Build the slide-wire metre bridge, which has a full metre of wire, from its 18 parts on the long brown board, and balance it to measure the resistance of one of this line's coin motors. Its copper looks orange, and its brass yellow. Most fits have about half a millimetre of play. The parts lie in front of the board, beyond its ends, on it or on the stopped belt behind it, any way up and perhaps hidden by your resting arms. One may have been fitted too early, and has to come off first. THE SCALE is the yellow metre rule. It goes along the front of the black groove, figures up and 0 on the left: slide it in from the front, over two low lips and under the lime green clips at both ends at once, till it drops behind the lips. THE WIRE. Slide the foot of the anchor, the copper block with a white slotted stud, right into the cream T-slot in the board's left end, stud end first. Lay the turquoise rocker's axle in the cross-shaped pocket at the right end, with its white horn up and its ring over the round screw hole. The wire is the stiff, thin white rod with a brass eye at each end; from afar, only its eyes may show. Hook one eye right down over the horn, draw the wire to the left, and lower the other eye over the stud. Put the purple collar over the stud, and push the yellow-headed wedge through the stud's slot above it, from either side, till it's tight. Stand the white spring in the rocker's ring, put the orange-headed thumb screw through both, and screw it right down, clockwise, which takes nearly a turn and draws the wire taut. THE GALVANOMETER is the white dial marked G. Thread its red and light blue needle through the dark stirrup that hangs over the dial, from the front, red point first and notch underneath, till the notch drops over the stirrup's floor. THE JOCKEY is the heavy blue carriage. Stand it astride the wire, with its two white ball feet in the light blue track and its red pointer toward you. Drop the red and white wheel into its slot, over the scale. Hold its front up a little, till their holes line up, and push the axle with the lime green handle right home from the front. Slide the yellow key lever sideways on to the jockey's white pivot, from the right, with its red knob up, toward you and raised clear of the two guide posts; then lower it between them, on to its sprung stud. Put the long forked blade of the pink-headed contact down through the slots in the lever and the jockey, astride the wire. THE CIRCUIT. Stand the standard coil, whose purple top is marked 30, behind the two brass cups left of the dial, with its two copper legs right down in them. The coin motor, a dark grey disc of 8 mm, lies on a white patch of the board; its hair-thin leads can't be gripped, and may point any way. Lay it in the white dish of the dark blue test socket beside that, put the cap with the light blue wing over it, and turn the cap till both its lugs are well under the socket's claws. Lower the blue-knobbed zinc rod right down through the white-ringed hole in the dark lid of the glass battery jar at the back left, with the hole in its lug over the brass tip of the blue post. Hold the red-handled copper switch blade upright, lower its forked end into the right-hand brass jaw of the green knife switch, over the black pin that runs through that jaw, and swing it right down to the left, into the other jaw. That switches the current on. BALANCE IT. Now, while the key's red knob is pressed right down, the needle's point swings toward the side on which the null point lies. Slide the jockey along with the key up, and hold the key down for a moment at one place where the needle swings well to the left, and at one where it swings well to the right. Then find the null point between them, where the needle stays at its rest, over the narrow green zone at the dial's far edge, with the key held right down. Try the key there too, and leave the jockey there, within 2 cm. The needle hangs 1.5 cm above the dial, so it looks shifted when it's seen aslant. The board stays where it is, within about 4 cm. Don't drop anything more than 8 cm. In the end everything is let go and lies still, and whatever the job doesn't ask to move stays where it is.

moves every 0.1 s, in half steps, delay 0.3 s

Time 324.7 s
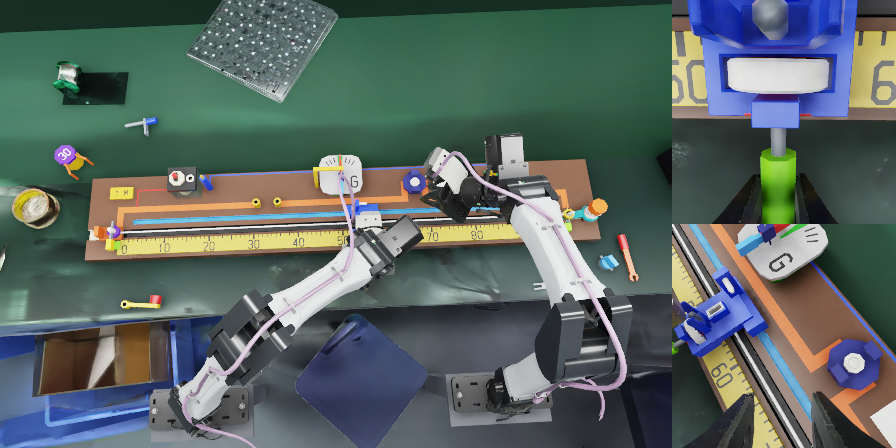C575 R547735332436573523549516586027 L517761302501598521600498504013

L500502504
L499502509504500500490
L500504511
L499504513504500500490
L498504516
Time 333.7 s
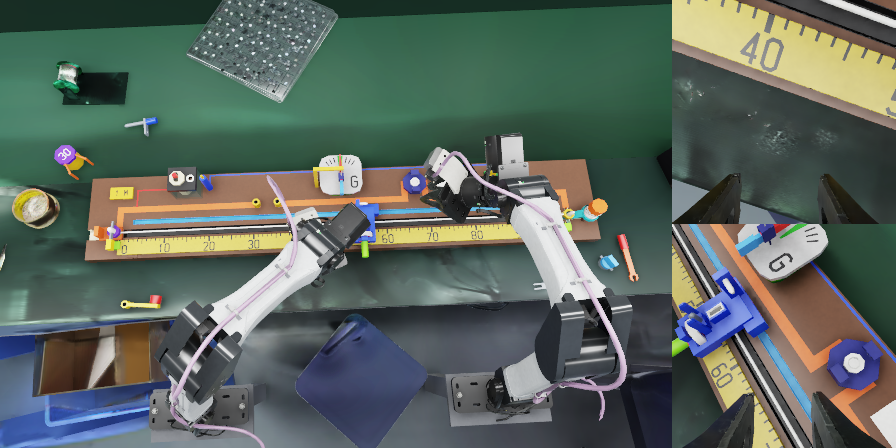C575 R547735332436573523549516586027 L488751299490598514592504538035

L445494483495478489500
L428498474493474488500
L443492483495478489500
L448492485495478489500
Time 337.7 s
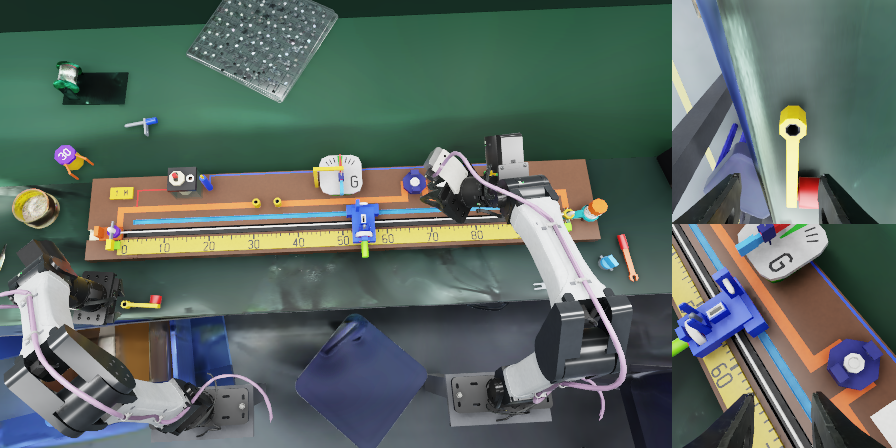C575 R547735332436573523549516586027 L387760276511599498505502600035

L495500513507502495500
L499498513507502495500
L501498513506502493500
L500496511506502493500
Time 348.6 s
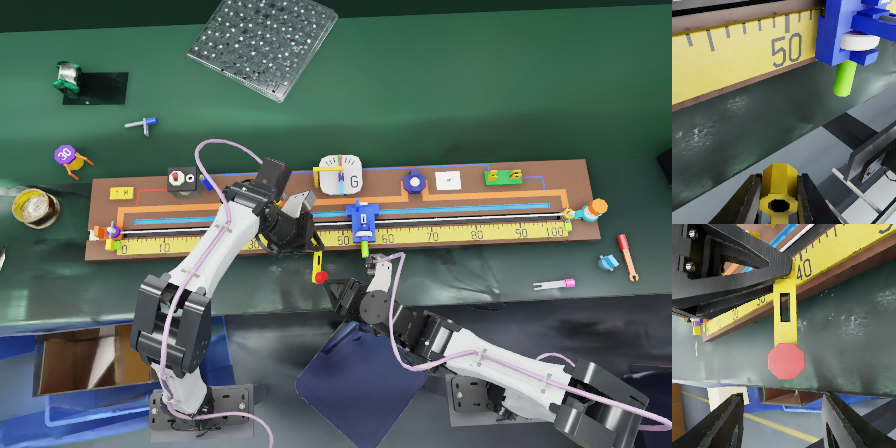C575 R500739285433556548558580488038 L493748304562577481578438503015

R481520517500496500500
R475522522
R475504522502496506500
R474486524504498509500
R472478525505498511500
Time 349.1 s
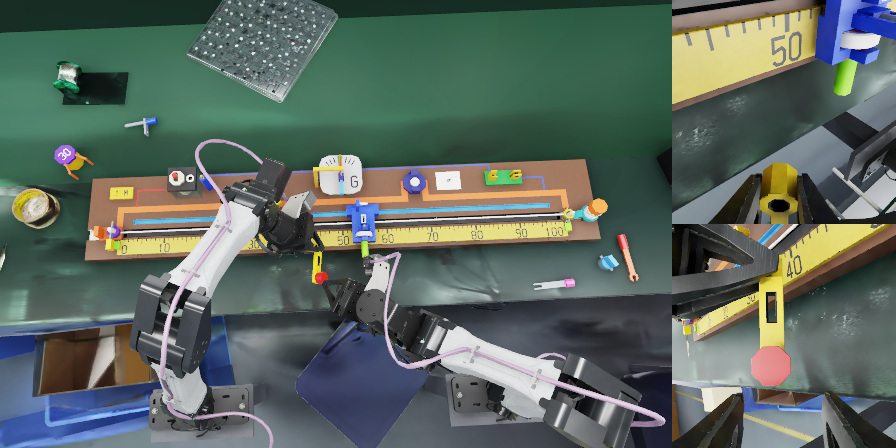C575 R499744285434559547561578488038 L493748304562577481578438502015

R470478526505500511500
R470478526505500511500 L503498497
R470478526505500511500 L506494493
R468480527505500511500 L509494492494498496490
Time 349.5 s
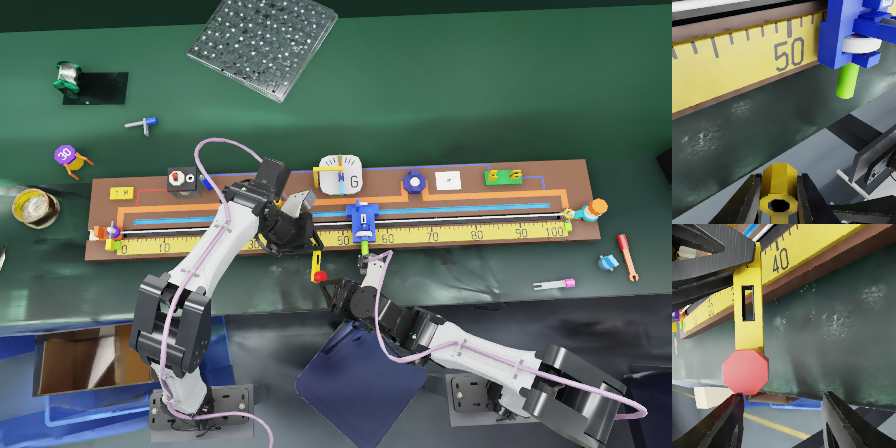C575 R497748286434561545563577488038 L492748305561577483579438500015

R470476526505500511500 L511490491493498494490
R471474523505500511500 L514488487493500494490
R475470522505500511500 L518486486492500492490
R476470521506500513500 L518486486492500492490
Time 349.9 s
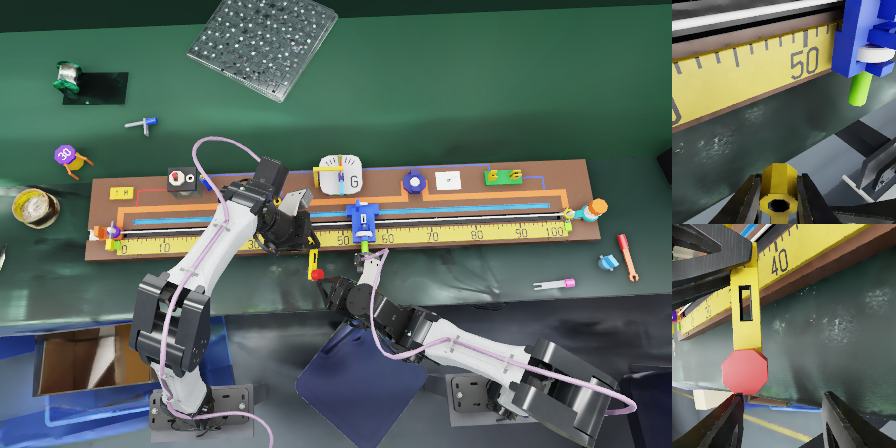C575 R496749287435561545563577488038 L490750306559580484580441500015

R476470521506500513500 L520484485492500491490
R476468521506500513500 L520484485492500491490
R476470521506500513500 L520484485492500491490
R476468521506500513500 L519484483492500491490
R476468521506500513500 L520484485492500491490
R476468521506500513500 L519484483492500491490
R476468521506500513500 L519484483492500491490
R476468521506500513500 L519484483492500491490
R476468521506500513500 L519484483492500491490
R476468521506500513500 L517486484492500491490
R500500500500500500500 L518486486492500492490
L518486486492500492490
L518486486492500492490
R502500504 L518486486492500492490
R511492495500500500518 L518486486492500492490
R519484488500500500518 L518486486492500492490
R518464492500502504510 L518486486494500492490
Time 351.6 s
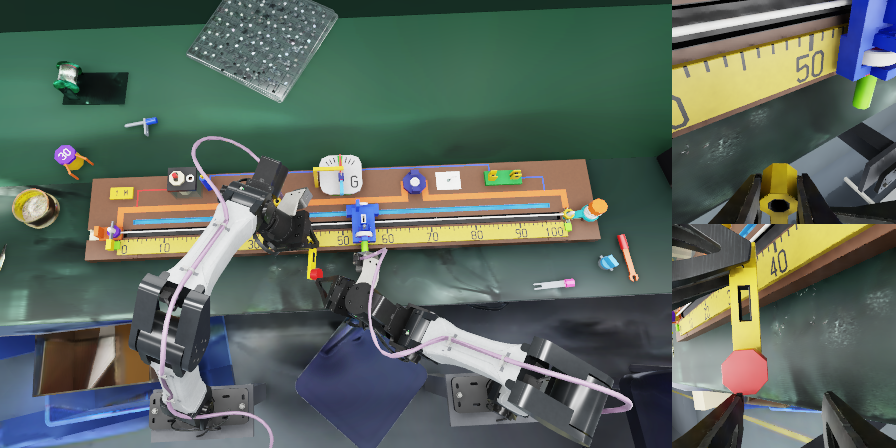C575 R496750287435561545563577488038 L490750307558580485581441500015

R511444500502502510500 L513486490496500491490
R496440511504502514500 L506490498
R484440518505502515500 L496496502
R484456518503502512500 L483506512508500508490
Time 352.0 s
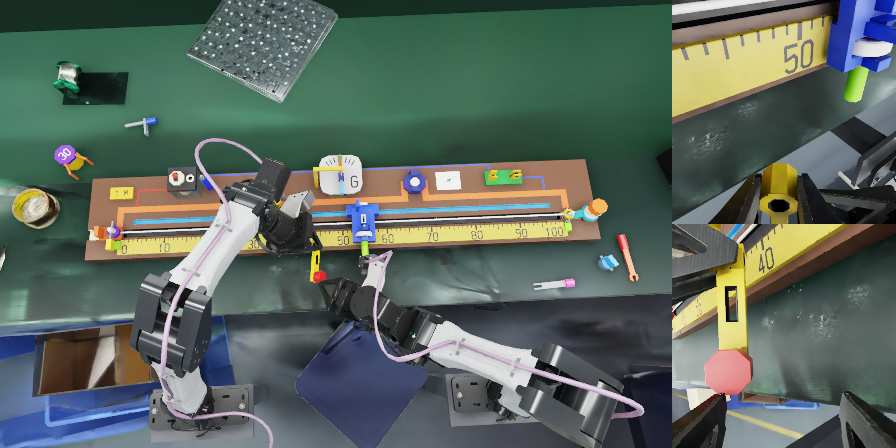C575 R499749285436563545565575487055 L492749305560578482579439502015

R485462515502502510500 L471512523514498513490
R490468511501502508500 L471514528517498514490
R491472510501502508500 L472514527515498515490
R491472510501502508500 L473514523514500513490
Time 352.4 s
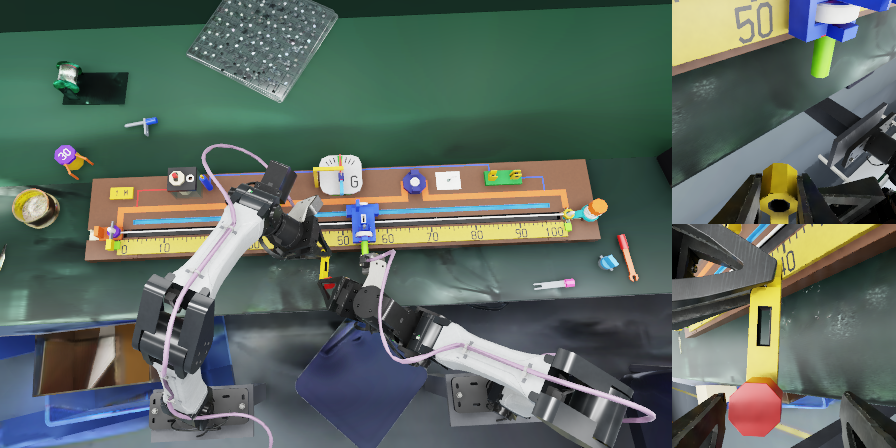C575 R498745286434560545562578489055 L497746301566571476574433506015

R491472510501502508500 L481512517514502512490
R493474509501502506500 L488508512510502509490
R497480508 L492506508508502508490
R500488504 L497506503
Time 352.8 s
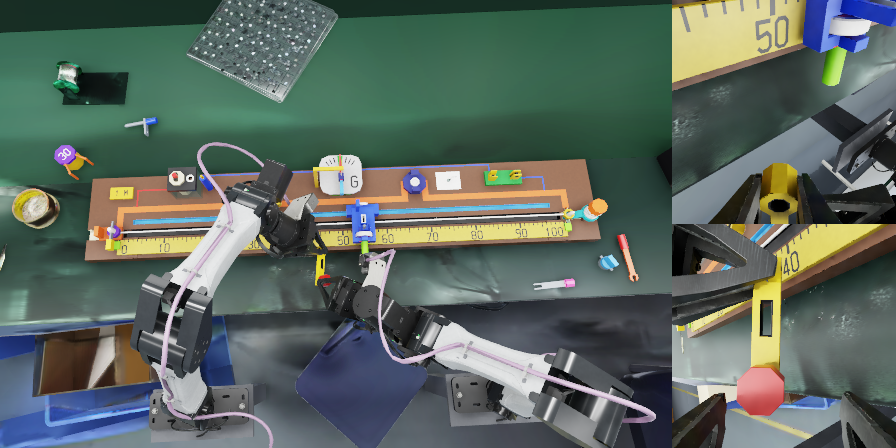C575 R498744286433559545562578489055 L494747303564574479576435505015

R503494501
hold
hold
hold
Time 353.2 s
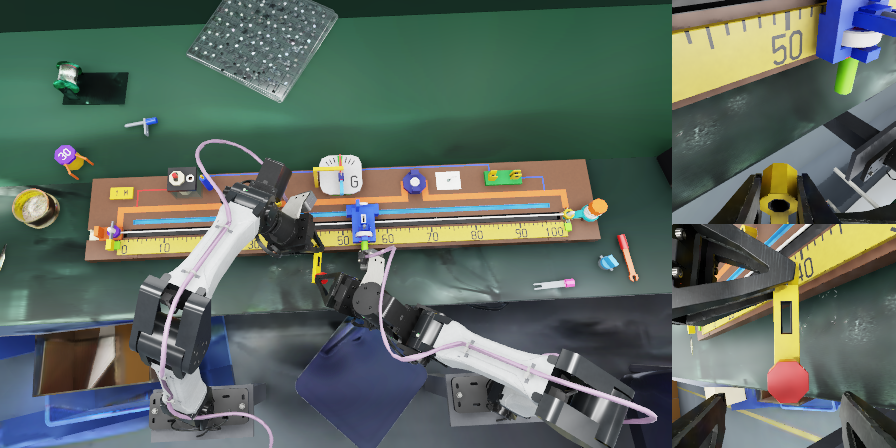C575 R497741287432557546560579488055 L493748304561577481579438502015

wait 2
R493506505501500502500
R489512509503498503500
R483516512
R480522513
R484522509
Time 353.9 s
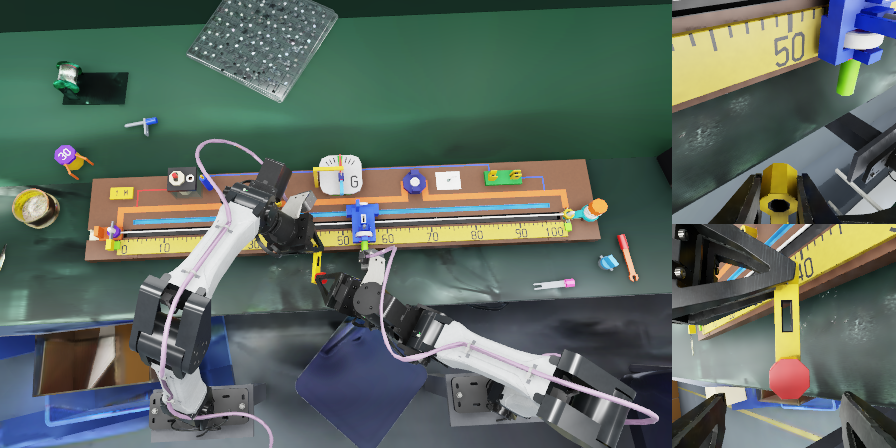C575 R497741287432557546559580488055 L492748304561577482579439502015

R482518510
R482514510
R482514510
R485518511
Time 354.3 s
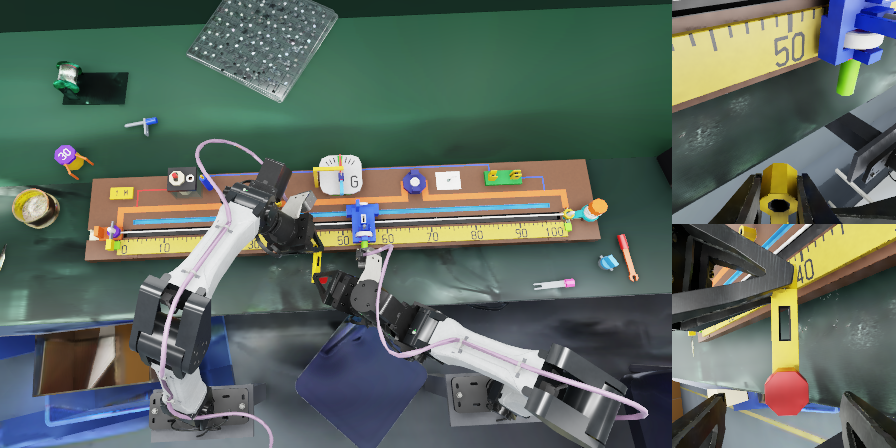C575 R496743288432557546559580488055 L492748304561577482579439502015

R485520511
R487518510
R490516507
R493510503
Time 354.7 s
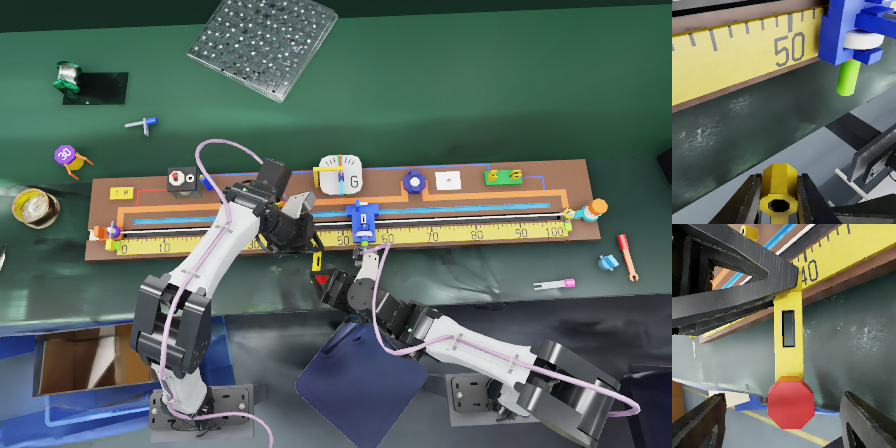C575 R494744289431556546558581488055 L492748304561577482579439502015

R493510503
R494510502
R494512502
R496510502
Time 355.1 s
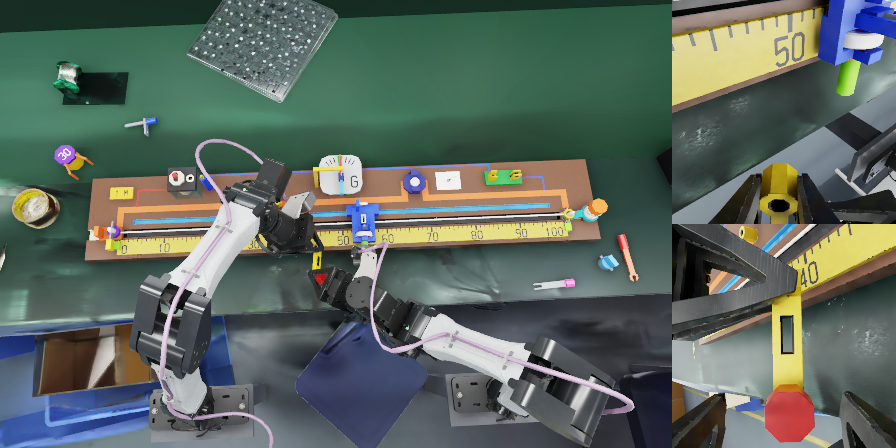C575 R493745290431556546558581488055 L492748304561577482579439502015

R496506502
hold
hold
hold
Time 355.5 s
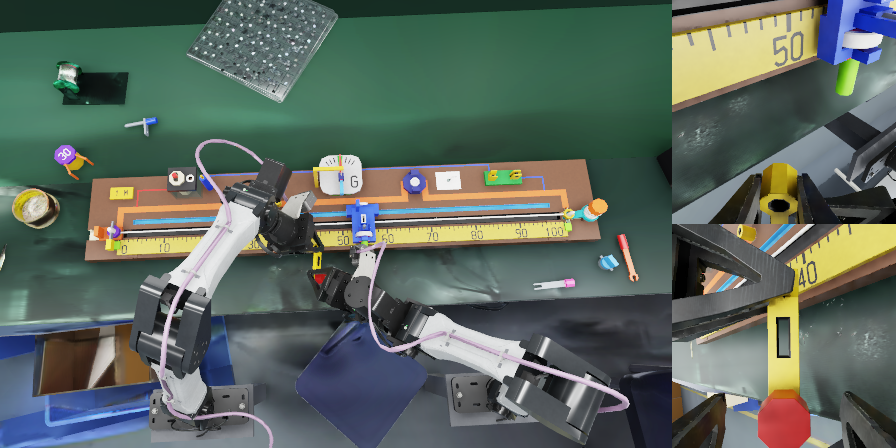C575 R493746290431556546559580489055 L493748304561577481579438502015

hold
hold
R502502499498500501460
R502502499498500501460
R502502499498500501463
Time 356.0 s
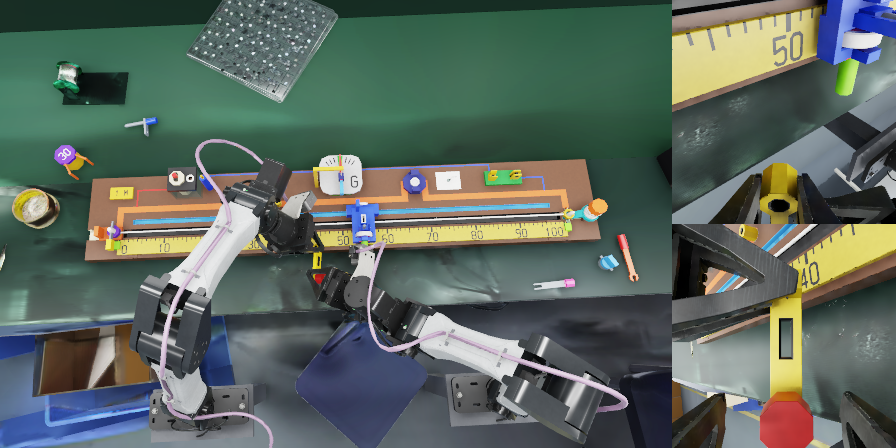C575 R492746291431556546558581490055 L493748304561577481579438502015

R500498500501500502479
R500500500500502500480
R500498500501502502480
hold
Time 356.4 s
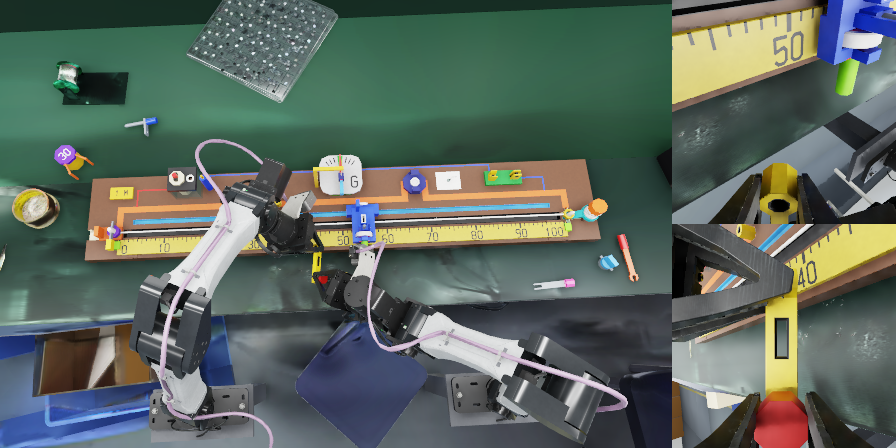C575 R492746290431556546559580490021 L492748304561577481579438502015

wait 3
L500500500500500500532
L500500500500500500532
L500500500500500500525
R506508499
R507512497498500494490 L483482501
R507512497498500494490 L463462501
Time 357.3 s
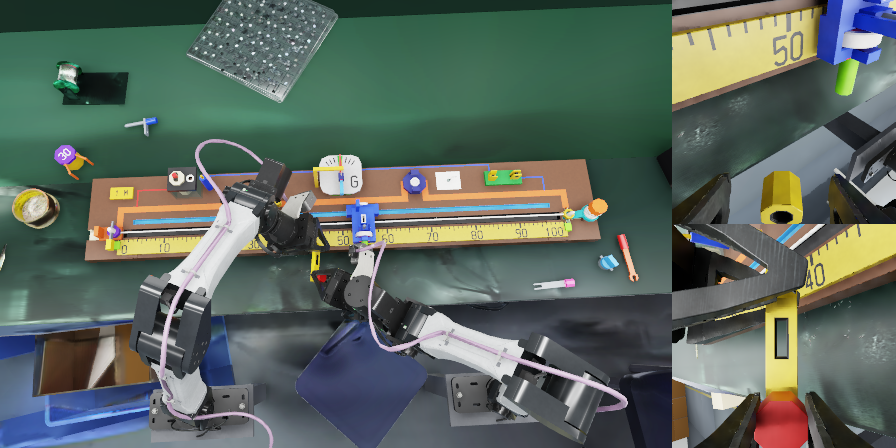C575 R492745291430554547557582490021 L492748304561577481579438502045

R505510496 L456444508
R505510496 L447432514
R506510498 L464444507
R504506498 L479466492
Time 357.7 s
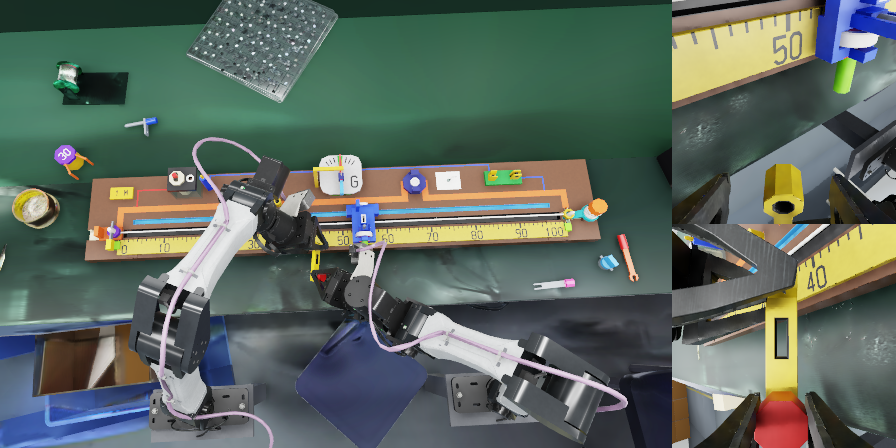C575 R492745291430554547557582490021 L491746305561577481579438503046

R502504499 L489490481
L493494483
L496494486
L498494490
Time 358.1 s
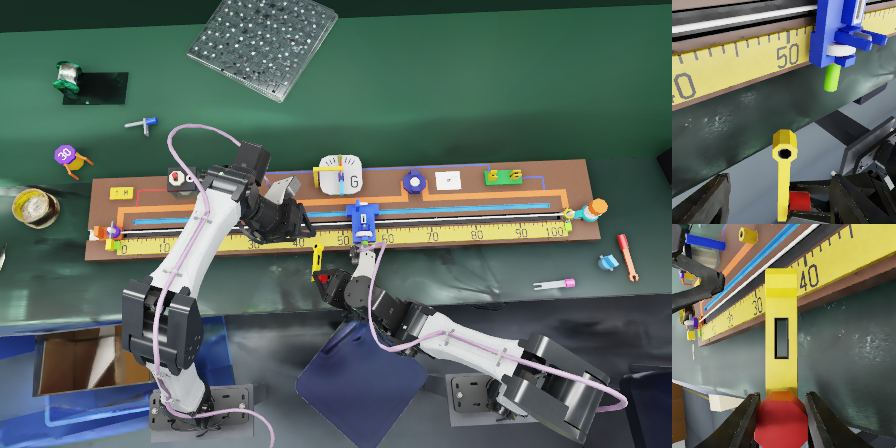C575 R493746291431556547558581489021 L485739309562577483578438503046

L497494493
L498494494
L498494494
L498494496
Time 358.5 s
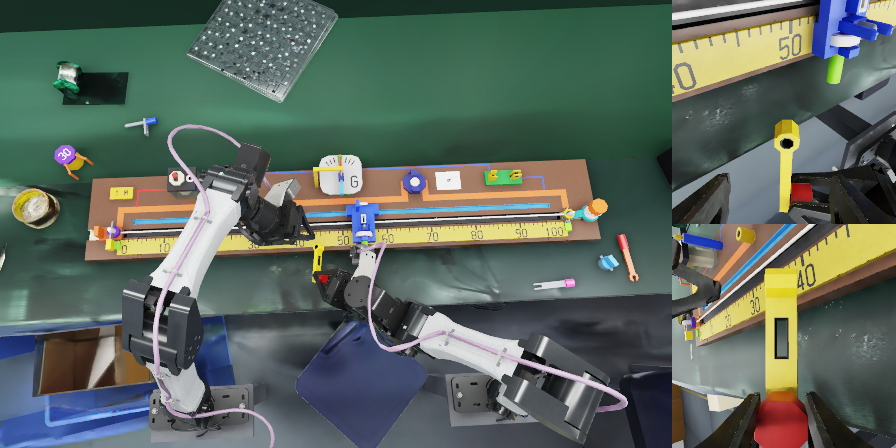C575 R493746291432556547558580489021 L485739307561577482579438503046

L499496498
hold
L499504498
L499504498
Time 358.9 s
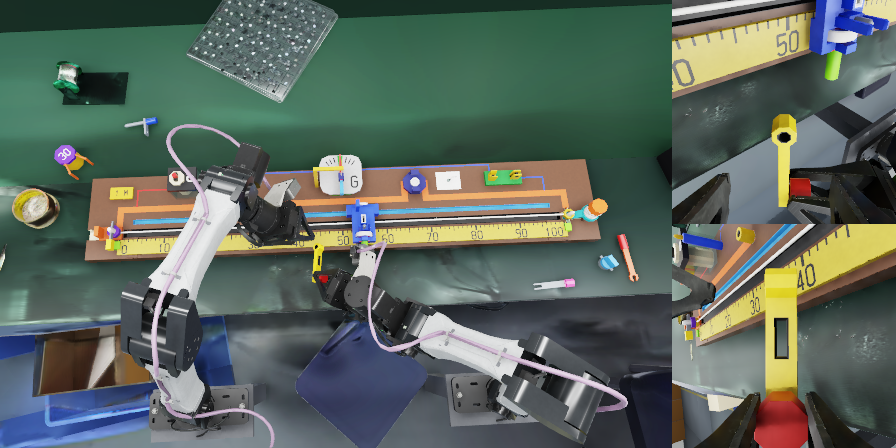C575 R493746291432556547558580489021 L485738307561577482578438501046

hold
hold
hold
hold
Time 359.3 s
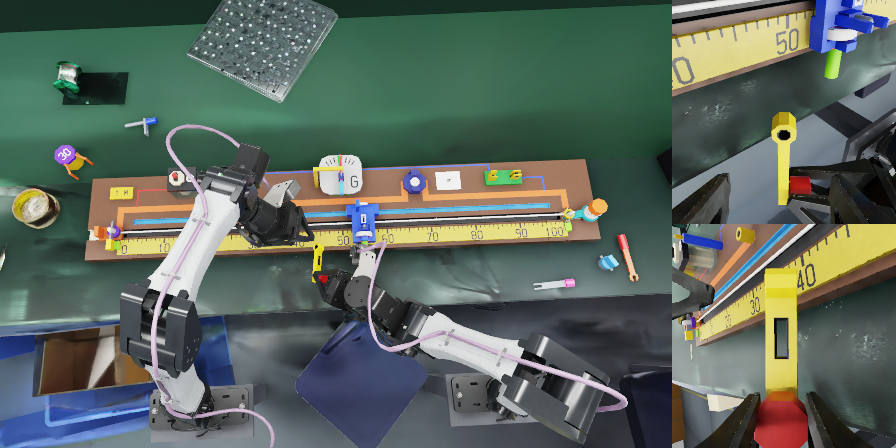C575 R493746291432556547558580489021 L485738307561577482578438501046

L478482499503498503500
L455462496504496505500
R505480502501498497490 L430462500512492512500
R511462504501500493490 L409470507519488518500
R512452503501498493490 L417488510520490522500
R518434512503498488490 L412500503517492525500
R529434518504500479490 L409504502517490530500
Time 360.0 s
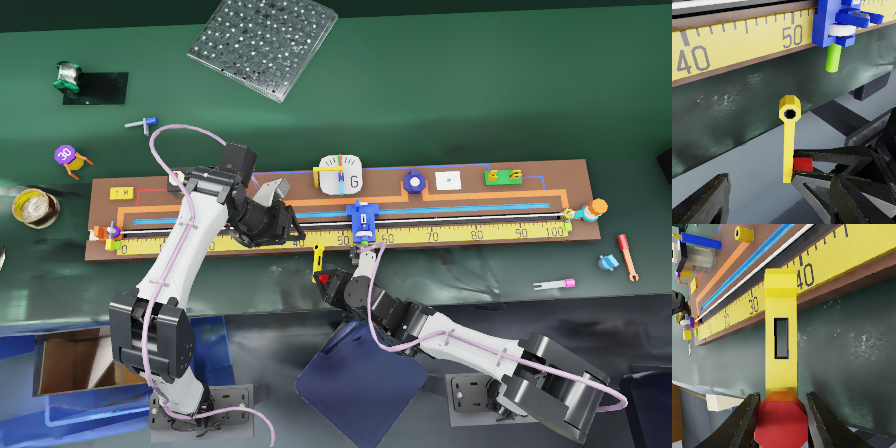C575 R493747291432557546560579489021 L479733307561578486579439502046

R529450516503500477490 L422504501516492526500
R545466518501498467490 L434506503515494524500
R560478522499498457490 L444510502514496522500
R573482532498496451490 L459514505510496518500
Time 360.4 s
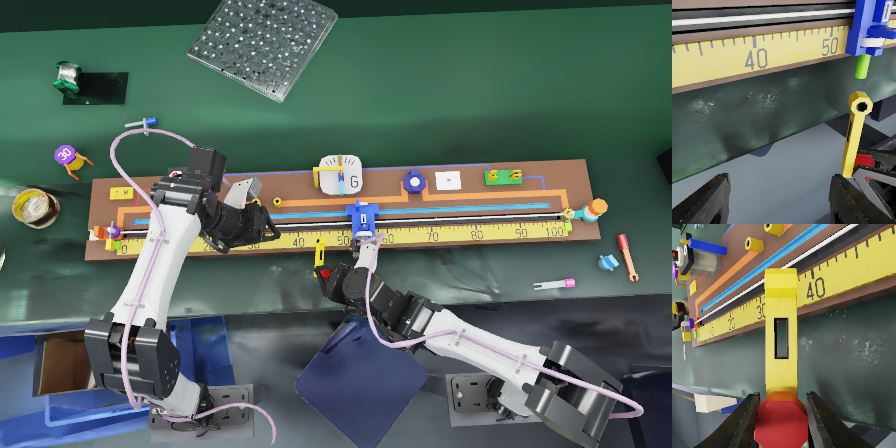C575 R494738293435560547564576491021 L467731306554584496584446503046

R576480535497494447490 L469512509508498514500
R581494532493492444490 L481506512508498509500
R584510529490490441490 L486504513506500508500
R588522527485488439490 L488504512505500507500
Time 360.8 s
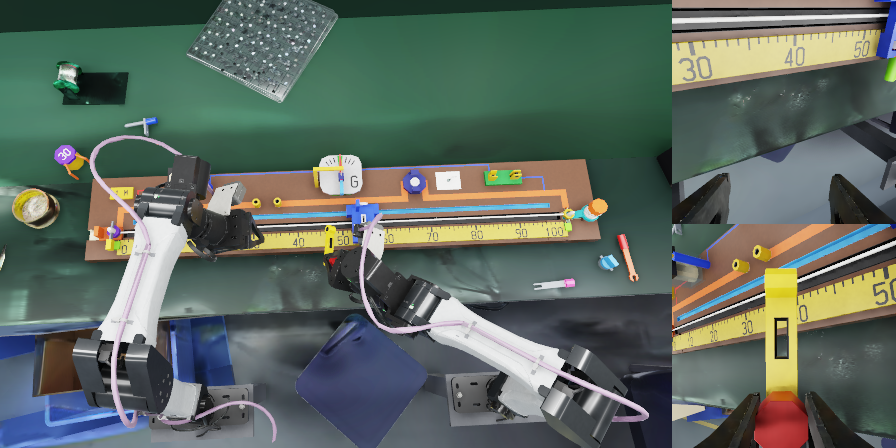C575 R500733298446570546576564492021 L460732304549587500587452503046

R590524527483486440490 L488502512505500507500
R588518527480484443490 L490502511504498505500
R589514525478482444490 L493500509
R588514523474480446490 L496500506
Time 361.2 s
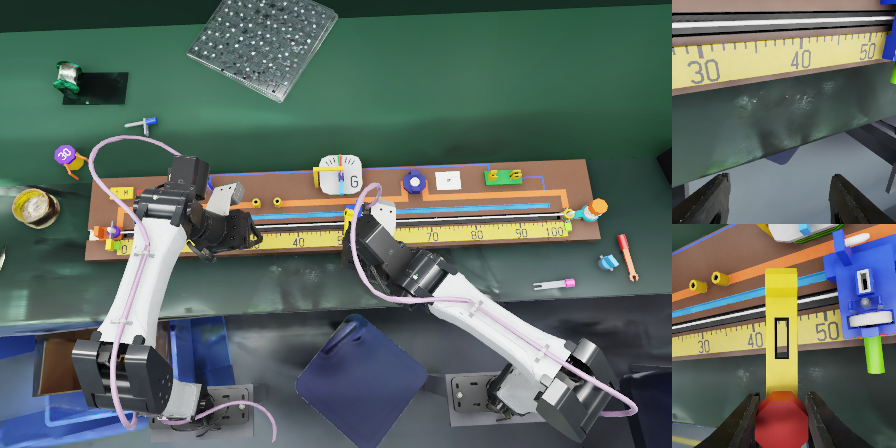C575 R510732306463582543590544493021 L459732305547588501588453503046

R590514522471480447490 L500500504
R578534519471482454490
R563546514472484460490
R546548500476486469490
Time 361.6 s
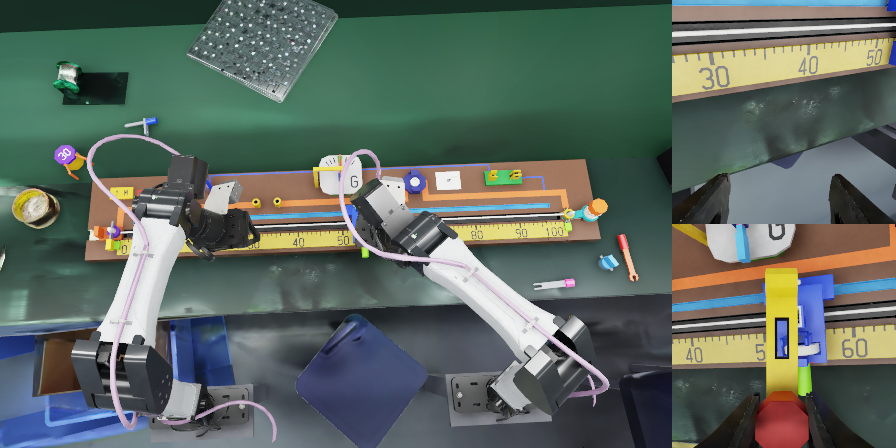C575 R520733314481592534598521497021 L458732306545589503589455502046

R525542492482490479490
R512532488490494487490
R504526489494498492490
R504528489495500493490
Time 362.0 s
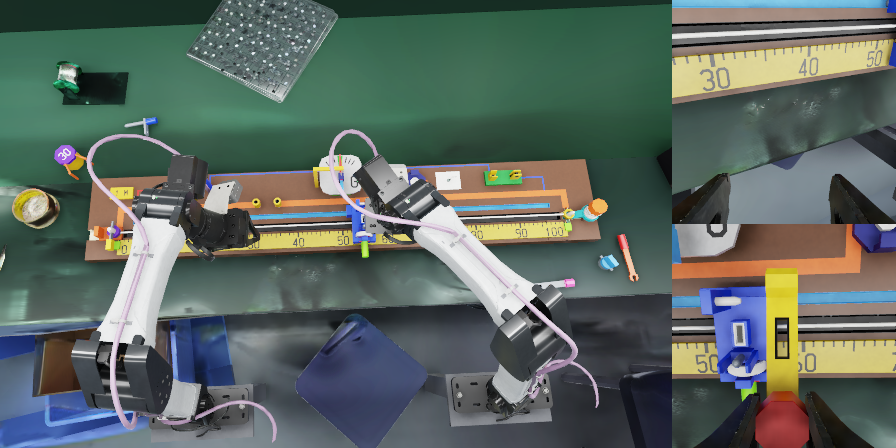C575 R528740319495597522600505502021 L458732306545589503589455502046

R506532489495502493490
R501526487495502493490
R494518487495502493490
R490514487496500495490
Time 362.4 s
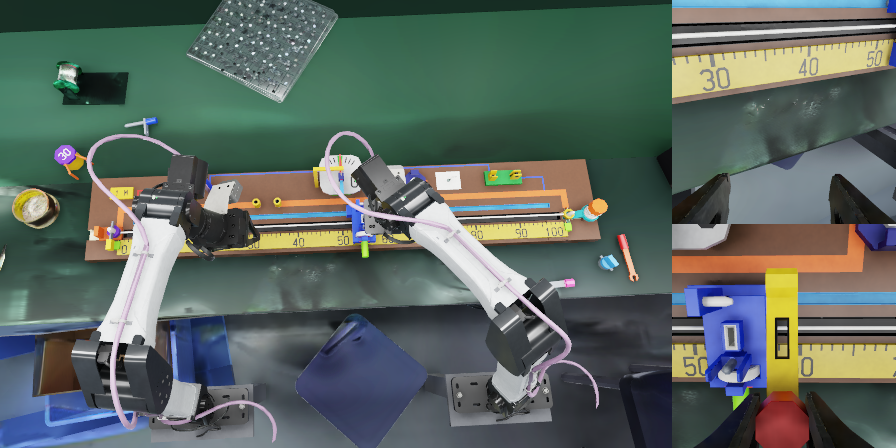C575 R528743319496598521600503504021 L458732306545589503589455502046

R486508487496502495490
R492502491
R494498492
R501498493
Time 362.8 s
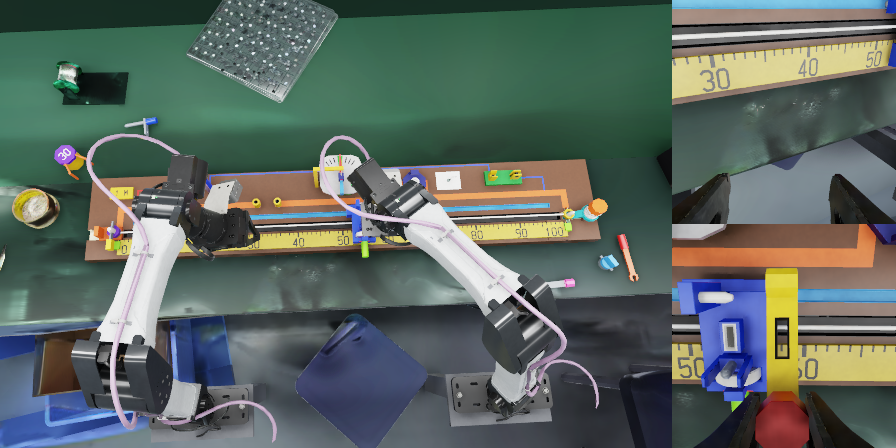C575 R526745319497598520600502505021 L458732306545589503589455502046

R503498492
R503500492
R503500492
R503500492
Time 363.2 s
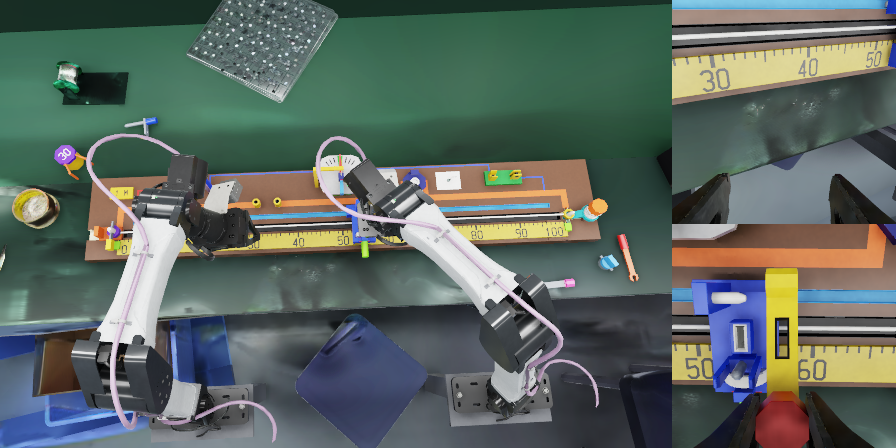C575 R525745319497598520600502505021 L458732306545589503589455502046

R503500492
R504500494
R503500497
hold
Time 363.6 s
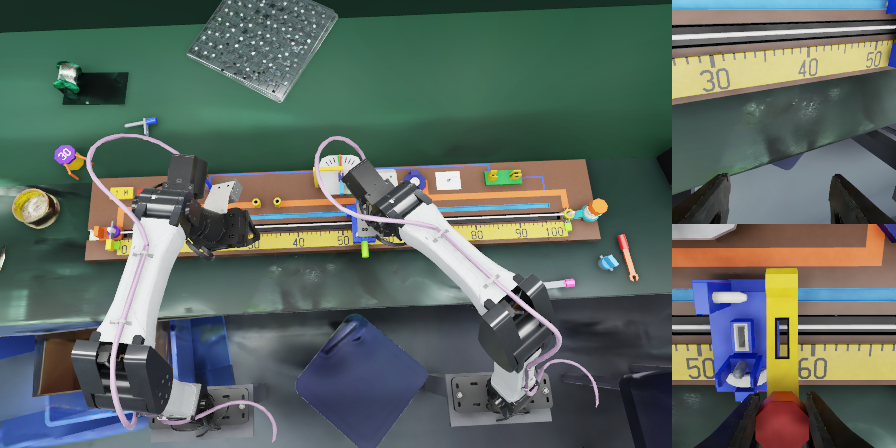C575 R525745318498598520600501504021 L458732306545589503589455502046

hold
hold
hold
R495500498
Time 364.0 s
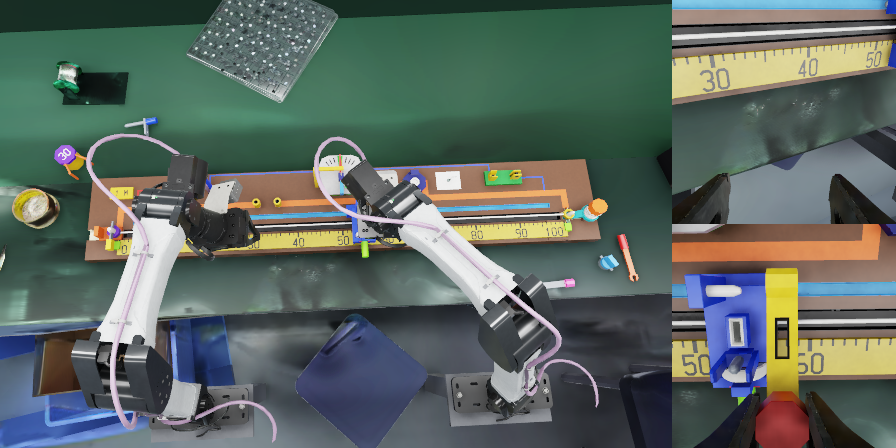C575 R525745318499598519600500503021 L458732306545589503589455502046

R489498496503498501490
R485498496
R484498498
R489500500
R494500502
hold
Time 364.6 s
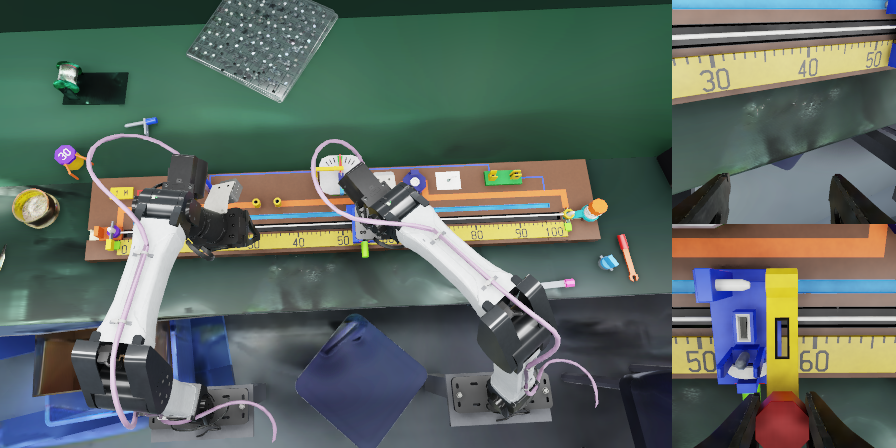C575 R524745317499598519600500504021 L458732306545589503589455502046

hold
R494500502
R488500503
R486500502
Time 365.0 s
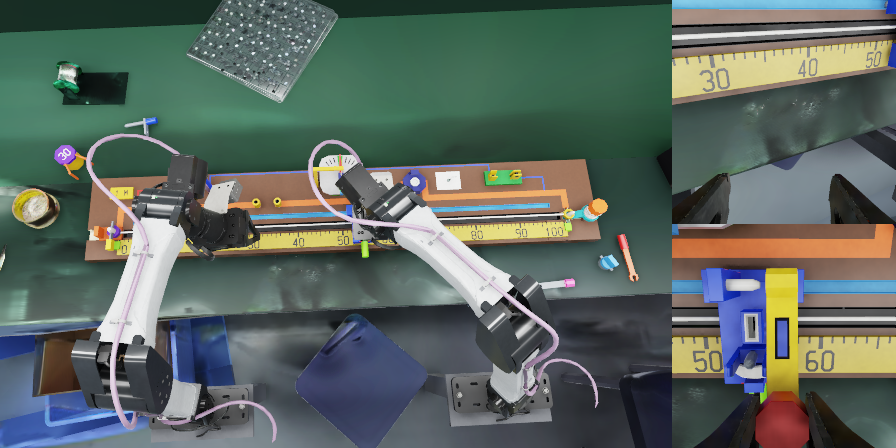C575 R523745317499598520600501504021 L458732306545589503589455502046

R487500499
R488500498
R489500500
R492500501
R494500502
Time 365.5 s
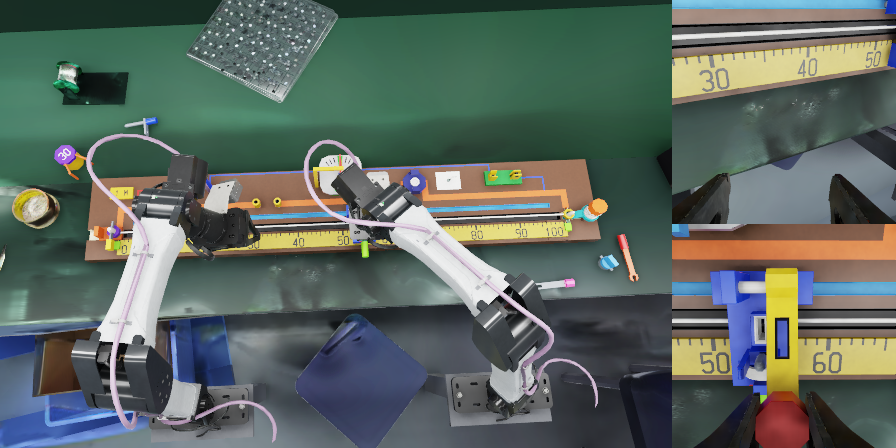C575 R521745317499598520600500504021 L458732306545589503589455502046

R496500502
hold
hold
hold
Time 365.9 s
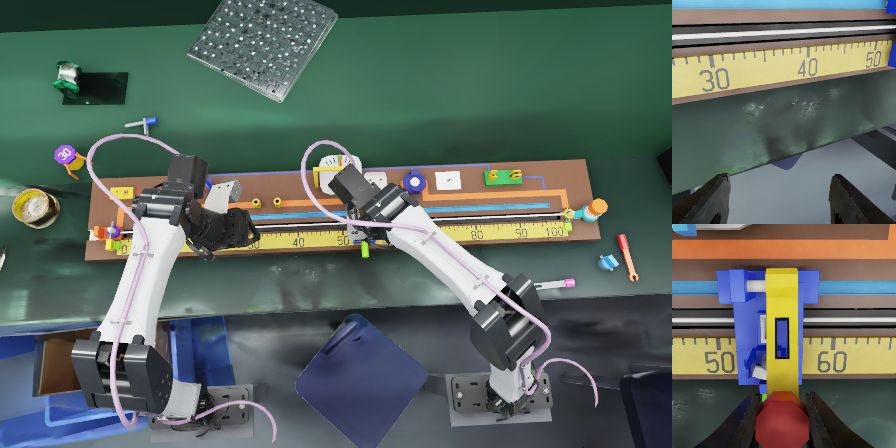C575 R520745317499598520600500504021 L458732306545589503589455502046

R492500501
R487500501
R485500500
R485500500
R491500499
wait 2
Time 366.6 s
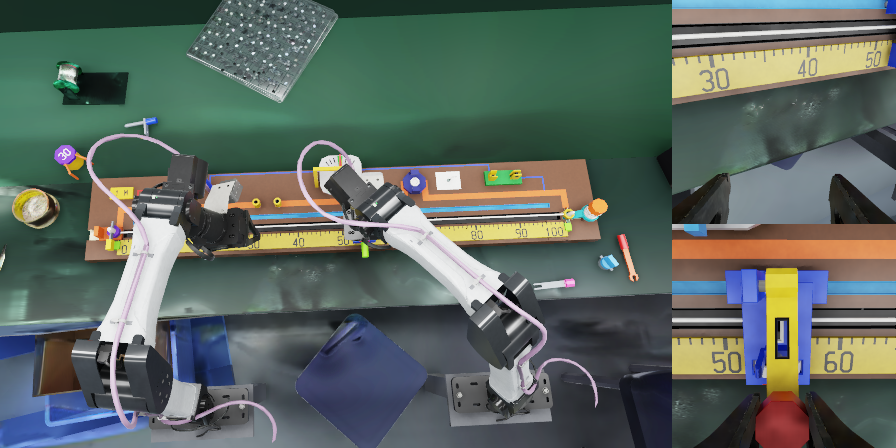C575 R518745317499598520600500504021 L458732306545589503589455502046

hold
R500506500507500501490
R499510498516500502490
R501514497525500502490
R503514492526500504490
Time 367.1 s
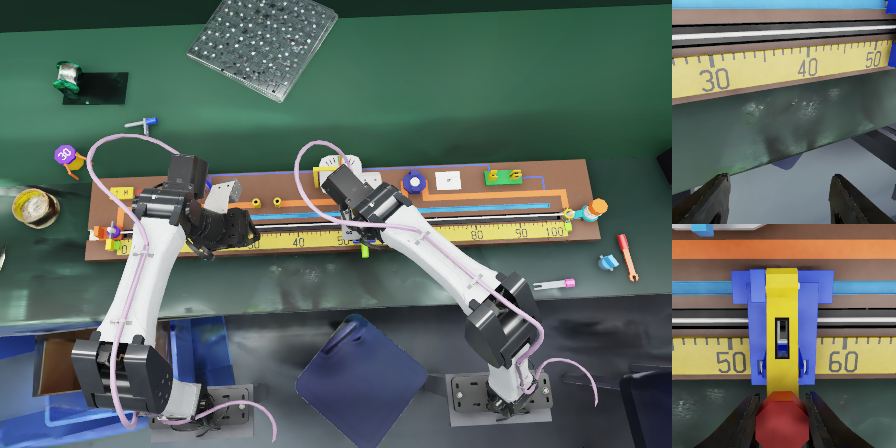C575 R518745317499598520600500504021 L458732306545589503589455502046

R502514490528500505490
R502516495530500504490
R500514496528500505490
R499512498526500504490
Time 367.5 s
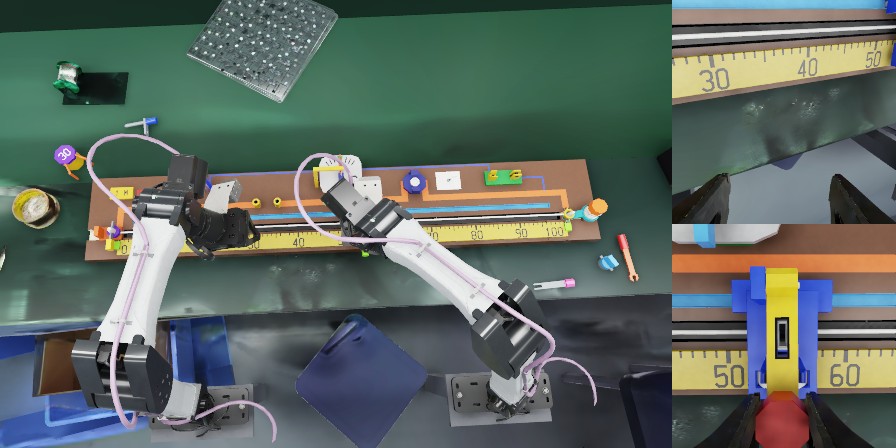C575 R518747317499595532600500504021 L458732306545589503589455502046

R502508499517500504490
R502506499508500503490
R502502499
R503502497
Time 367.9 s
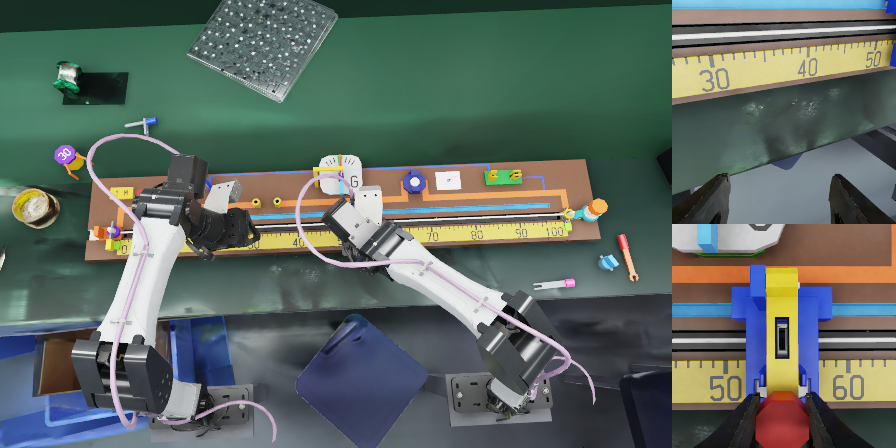C575 R518749317499590544600499504021 L458732306545589503589455502046

R503502497
R503502497
R503502497
R502500495
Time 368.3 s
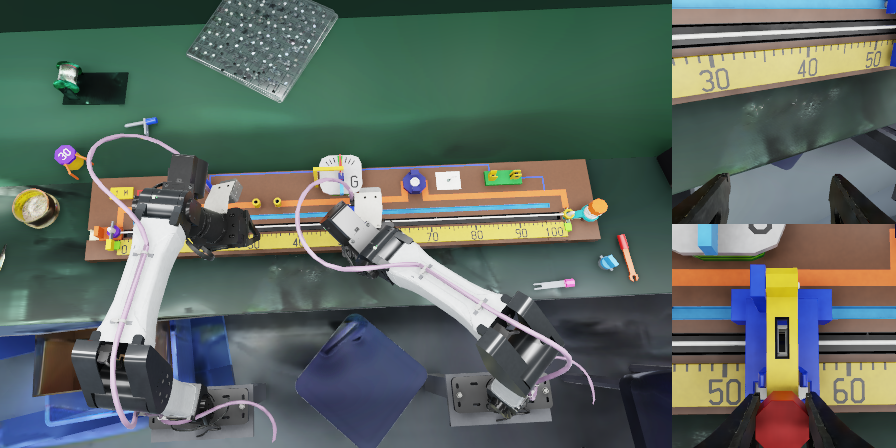C575 R518749317499588547600499504021 L458732306545589503589455502046

R502500495
R502500495
hold
hold
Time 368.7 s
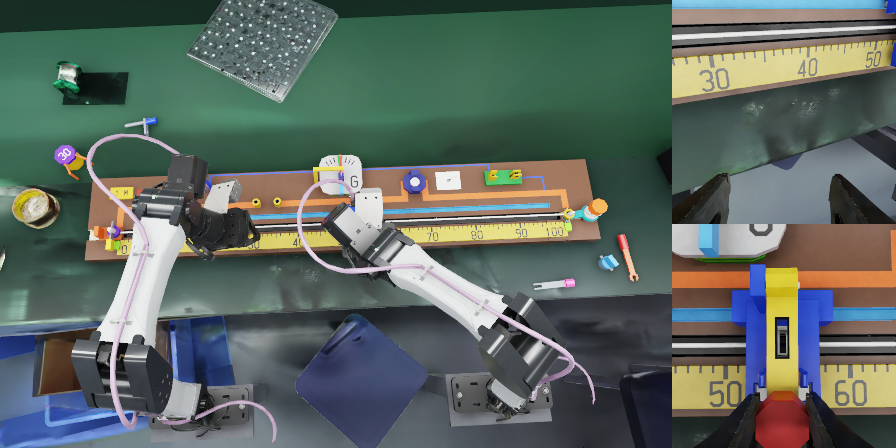C575 R518750317498588548600500504021 L458732306545589503589455502046

R502500499500500500524
R501500502500498500524
R500498500502500499521
R500492504
